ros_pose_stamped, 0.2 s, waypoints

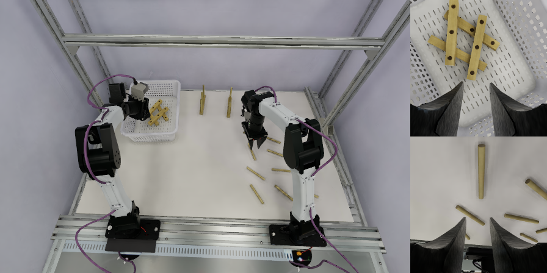R 352 -168 78, -2 -1 -100, 27 -96 0, 29. L 490 330 120, 70 -34 -63, -42 -91 3, 33. Camera -181 15 928, 56 3 -83, 4 -100 -1
right_pose: {position: {x: 0.3522, y: -0.1680, z: 0.0775}, orientation: {x: 0.991, y: 0.136, z: -0.011, w: 0.002}}
right_gripper: {position: 0.0286}
left_pose: {position: {x: 0.4902, y: 0.3302, z: 0.1203}, orientation: {x: 0.884, y: -0.187, z: 0.416, w: 0.105}}
left_gripper: {position: 0.0325}

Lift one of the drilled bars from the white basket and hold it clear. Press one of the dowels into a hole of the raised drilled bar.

right_gripper: {position: 0.0284}
left_pose: {position: {x: 0.5037, y: 0.3327, z: 0.0945}, orientation: {x: 0.884, y: -0.186, z: 0.417, w: 0.098}}
left_gripper: {position: 0.0316}
